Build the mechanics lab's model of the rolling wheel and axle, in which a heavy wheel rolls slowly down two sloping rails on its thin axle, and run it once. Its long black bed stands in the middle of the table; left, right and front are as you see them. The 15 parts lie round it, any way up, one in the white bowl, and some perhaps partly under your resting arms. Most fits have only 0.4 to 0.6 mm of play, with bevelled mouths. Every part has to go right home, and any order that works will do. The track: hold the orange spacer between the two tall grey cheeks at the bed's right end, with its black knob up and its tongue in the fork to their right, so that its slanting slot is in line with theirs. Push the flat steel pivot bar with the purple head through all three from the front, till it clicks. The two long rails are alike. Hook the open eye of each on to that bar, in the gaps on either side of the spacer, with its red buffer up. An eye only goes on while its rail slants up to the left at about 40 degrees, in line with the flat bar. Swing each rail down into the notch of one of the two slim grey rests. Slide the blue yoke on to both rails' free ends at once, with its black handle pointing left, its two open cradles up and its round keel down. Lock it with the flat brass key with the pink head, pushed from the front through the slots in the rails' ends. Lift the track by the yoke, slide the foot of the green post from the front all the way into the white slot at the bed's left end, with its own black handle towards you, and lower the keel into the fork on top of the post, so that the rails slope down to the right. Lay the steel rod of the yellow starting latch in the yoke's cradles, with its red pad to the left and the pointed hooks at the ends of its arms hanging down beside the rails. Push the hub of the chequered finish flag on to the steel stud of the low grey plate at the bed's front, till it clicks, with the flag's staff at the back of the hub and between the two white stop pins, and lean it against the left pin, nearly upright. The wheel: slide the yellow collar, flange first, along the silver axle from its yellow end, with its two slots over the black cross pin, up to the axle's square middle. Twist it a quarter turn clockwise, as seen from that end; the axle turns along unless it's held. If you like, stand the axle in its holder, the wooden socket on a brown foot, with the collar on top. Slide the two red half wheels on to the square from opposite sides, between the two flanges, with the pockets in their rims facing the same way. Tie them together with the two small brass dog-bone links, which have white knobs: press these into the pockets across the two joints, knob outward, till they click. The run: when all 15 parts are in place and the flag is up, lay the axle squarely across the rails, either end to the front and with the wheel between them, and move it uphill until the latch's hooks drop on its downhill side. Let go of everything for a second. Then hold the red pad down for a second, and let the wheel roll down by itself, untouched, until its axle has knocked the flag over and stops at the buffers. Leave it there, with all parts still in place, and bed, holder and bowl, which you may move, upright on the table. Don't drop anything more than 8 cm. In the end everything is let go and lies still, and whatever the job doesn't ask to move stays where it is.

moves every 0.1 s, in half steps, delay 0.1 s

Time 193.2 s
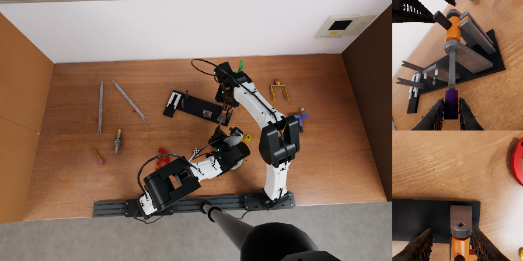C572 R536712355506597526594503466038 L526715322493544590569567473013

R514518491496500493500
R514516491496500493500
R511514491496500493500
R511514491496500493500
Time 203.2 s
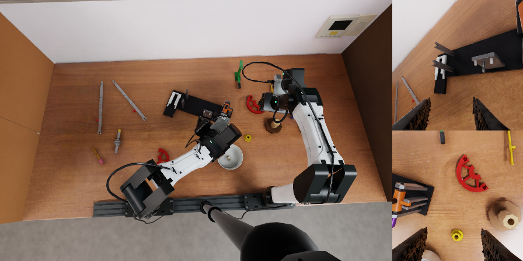C572 R576690334482589542598518503050 L505700329475556579576562480039

R518456371579416489500 L452496554487478473500
R492470404568428487500 L450508549485478478500
R479476438555442486500 L447518544483478481500
R472480474535458492500 L428522550481474476500
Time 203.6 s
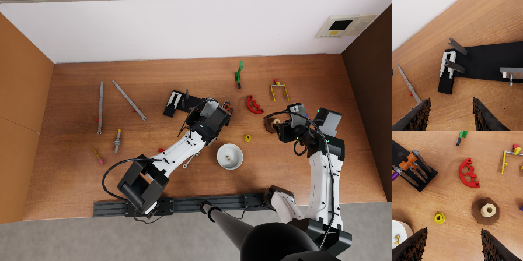C572 R582686316472573562593505536050 L496699338470563572584553488039

R477482486521474498500 L412518557479468472500
R482480496513484501500 L384518564478458465500
R486484498510490504500 L367518564478452460500
R489484497507492504500 L354520555479448455500
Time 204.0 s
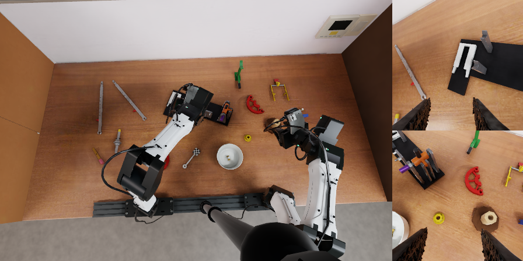C572 R580686315468570563589500545050 L477700348464574556591542503039

R489484497507494504500 L350520545480446451500
R490486499506496503500 L351518529483444448500
R493490499 L351514521487444447500
R496496499 L352516517493444446500
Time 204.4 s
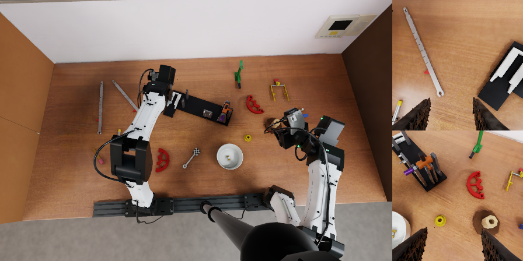C572 R579684315466568565588500547050 L444702354466588533591522534039

L352518517496442446500
L372542544497452453500
L393564575499462460500
L420586578499474466500
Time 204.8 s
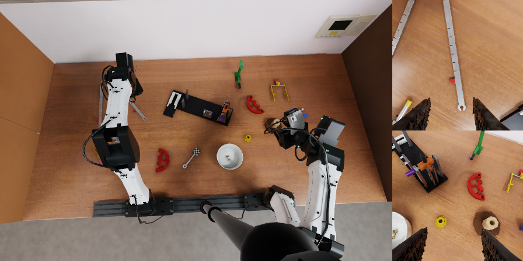C572 R579684315465568565588500547050 L421705361473593524582509557039

L434596564499480472500
L456586541501486479500
L470574526502492486500
L488550516503496489500
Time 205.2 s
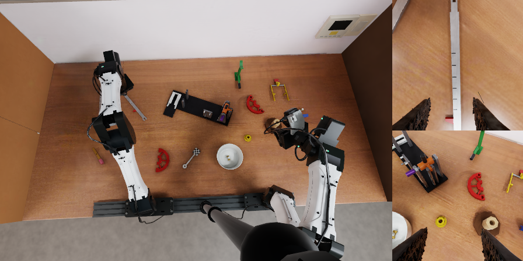C572 R579684315465568565588500547050 L412721369480596519577503564039

L493534513504498490500
L493518507504498493500
L493510504504498493500
L493508502503498494500
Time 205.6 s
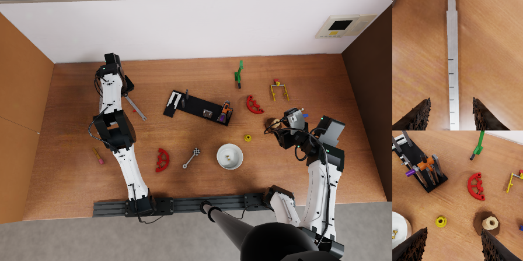C572 R579684315465568565588500547050 L412724371481596520577502564039

L493510499501498493500
L493510499501498493500
L493508499501498493500
L493508499503498494500
L497508500
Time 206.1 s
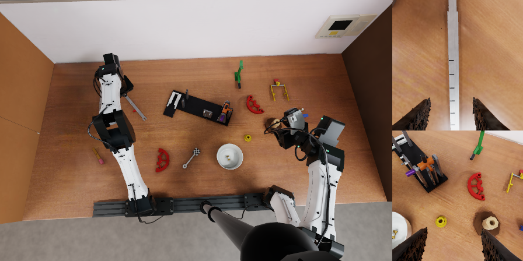C572 R579684315465568565588500547050 L411725371483596521577500564039

L503506497
L504508493
L504508493
L503508491
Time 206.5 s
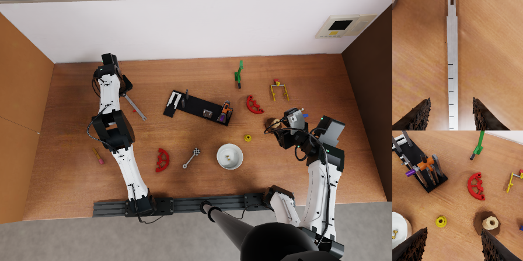C572 R579684315465568565588500547050 L411725372484596522576498564039

L501506493
hold
L499494501
L500494503
